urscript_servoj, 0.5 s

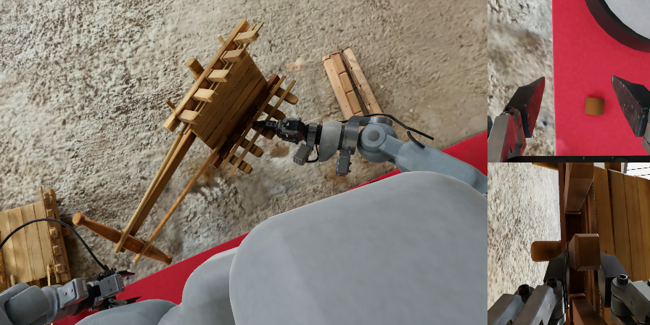R joints -76 40 -1 101 -67 26 22, 352 -56 298, 49 86 -13, 10 10 99, 22. L joints 90 13 21 -105 -23 -20 21, 65 372 183, -11 -49 -87, -98 -9 18, 61. Camera 108 58 1191, 18 -6 -98, -31 -95 0
servoj([-1.3343, 0.6993, -0.0171, 1.7640, -1.1710, 0.4540, 0.3919]) # right
rq_move(200) # right
servoj([1.5634, 0.2253, 0.3587, -1.8357, -0.3995, -0.3475, 0.3749]) # left
rq_move(103) # left

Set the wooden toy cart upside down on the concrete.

servoj([-1.3020, 0.6911, -0.0356, 1.7313, -1.1982, 0.4751, 0.4969]) # right
rq_move(255) # right
servoj([1.5496, 0.2470, 0.3314, -1.8499, -0.4679, -0.3418, 0.4435]) # left
rq_move(100) # left
